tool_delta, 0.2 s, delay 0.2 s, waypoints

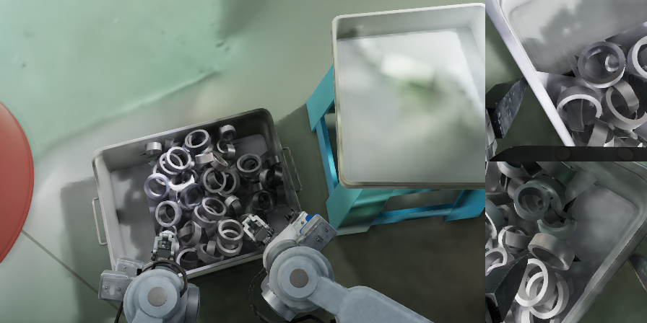R 46 1089 262, -14 89 43, 72 39 -57, 90. L -156 1089 207, -11 92 37, 13 -35 93, 88. Camera 1195, 0 93 36, 100 0 0

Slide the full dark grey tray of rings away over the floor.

R502499498500500500497 L500502498499500500498
